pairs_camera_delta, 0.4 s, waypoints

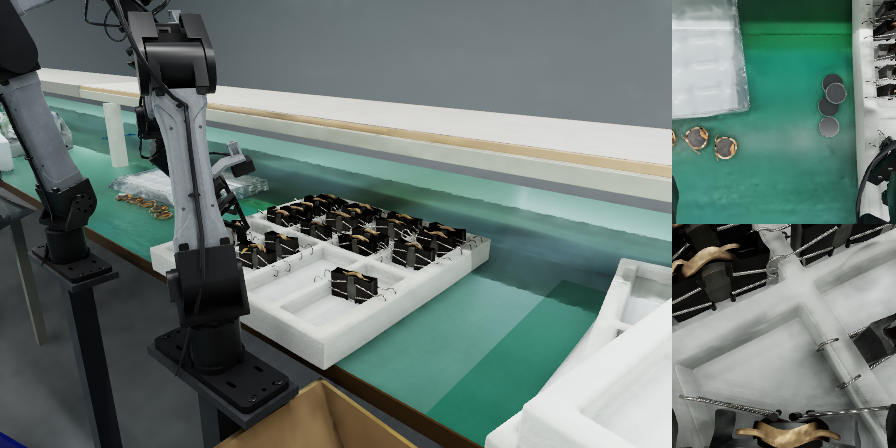R -192 -15 955, 62 62 49, 36 34 -87, 98. L -338 -297 1019, 34 70 63, 75 21 -63, 98. Camera 400, 0 -94 -35

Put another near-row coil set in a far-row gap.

R: position x=+1 y=+15 z=+4 rotation rx=-1.7 ry=+1.1 rz=-0.3 grip=+1 | L: position x=+0 y=+0 z=+0
